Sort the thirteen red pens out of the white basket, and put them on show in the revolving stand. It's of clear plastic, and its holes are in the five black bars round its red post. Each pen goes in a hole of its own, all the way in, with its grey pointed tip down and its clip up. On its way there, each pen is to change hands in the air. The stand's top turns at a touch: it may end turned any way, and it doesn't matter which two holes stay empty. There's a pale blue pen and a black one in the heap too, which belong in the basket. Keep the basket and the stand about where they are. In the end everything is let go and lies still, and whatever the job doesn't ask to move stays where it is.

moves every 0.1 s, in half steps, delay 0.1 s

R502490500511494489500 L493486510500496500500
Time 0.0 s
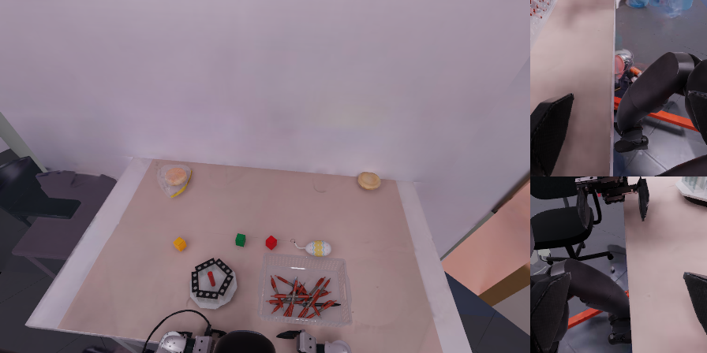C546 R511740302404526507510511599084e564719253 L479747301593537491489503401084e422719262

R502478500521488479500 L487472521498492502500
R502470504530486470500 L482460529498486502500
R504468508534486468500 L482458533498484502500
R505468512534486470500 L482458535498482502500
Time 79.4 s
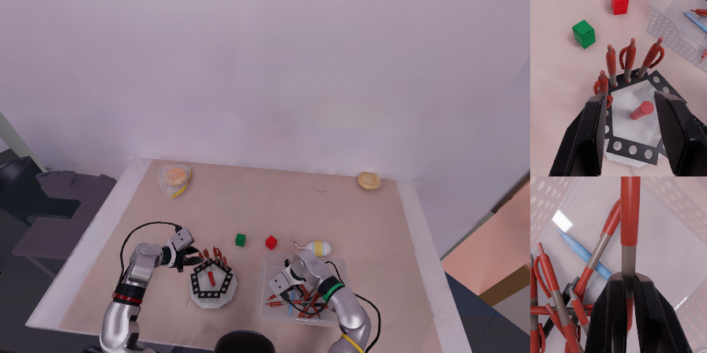C546 R520734346474597495448491585007e554681307 L454706360568564536555489417035e421680299

R465464510498532532494 L553484481504500464500
R465466510496530532494 L551486481504500464500
R463466512496530532494 L553486481506500464500
R459460514498530532494 L553486481506500464500
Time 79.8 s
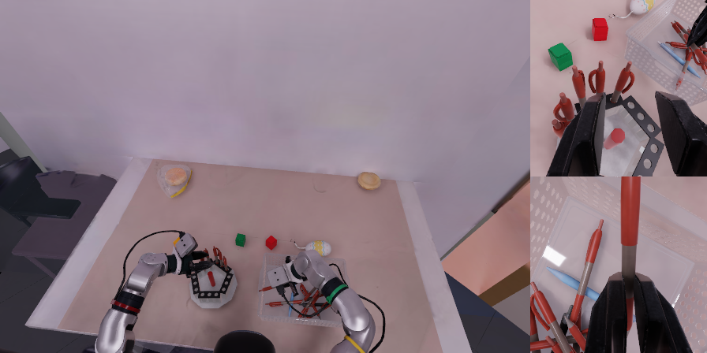C546 R514729347457590499467485593007e555680306 L462706357579549537552478418036e418684296

R455458515496532532494 L553490479506500464500
R453458515496532532494 L553492479506500464500
R455458517496530530494 L553494477506500466500
R459460516497526526494 L549494479504500468500
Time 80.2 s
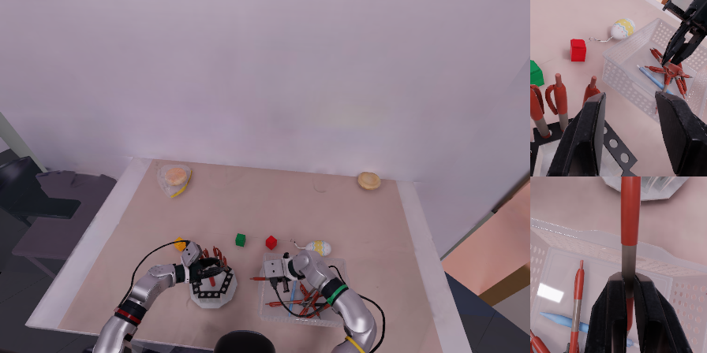C546 R506723349442581507488483598007e556679306 L471707353587532538547469418036e416688293

R467466514497522522494 L541494482505500474500
R471470512499516518494 L531496486503498480500e500534492
R472472510501512514494 L523498489503498484500e500530492
R478476509501510512494 L520498491503498488500
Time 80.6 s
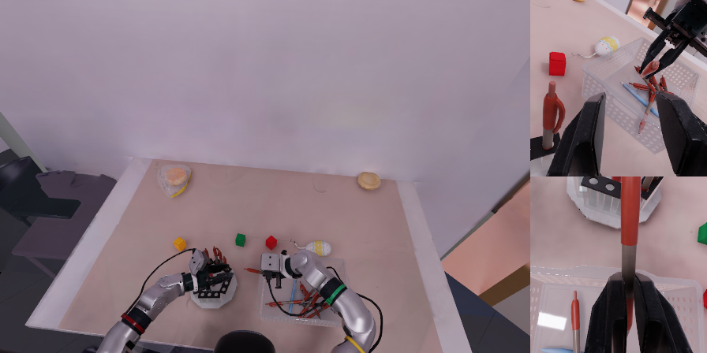C546 R501719352434574514503485599007e556679306 L478708350590518539543463418036e416693291

R480478509501508510494 L514498493504498492500
R482478507503506510494 L514502491502500492500
R484478509502506508494 L514502491502500492500
R484476509503506510494 L514502491502500492500
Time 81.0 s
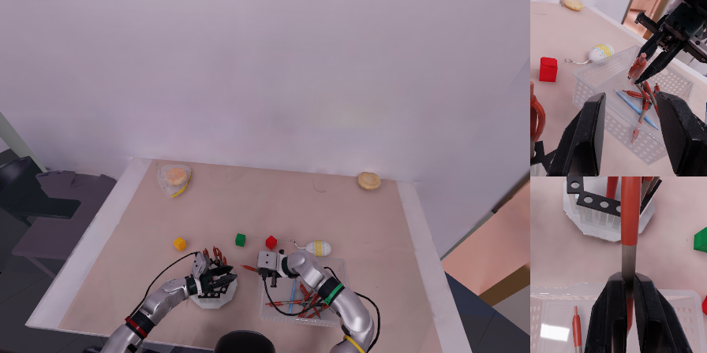C546 R498717352432571516508486599007e555679306 L481708349591513539541461418036e416696290

R486480509502506508494 L512504491
R490484507502504506494 L506502496
R494488504 L504502496
R496488502 L502502498
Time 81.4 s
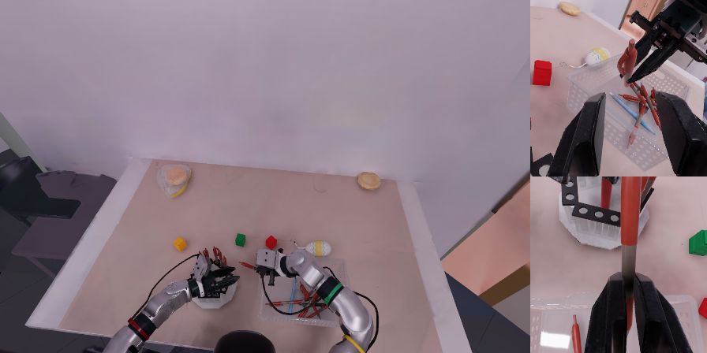C546 R497716353430569518512486598007e554679307 L482709348591510540540460417036e417698290

R496488502
R496488502 L500502498
R498490502 L500502498
R500494502
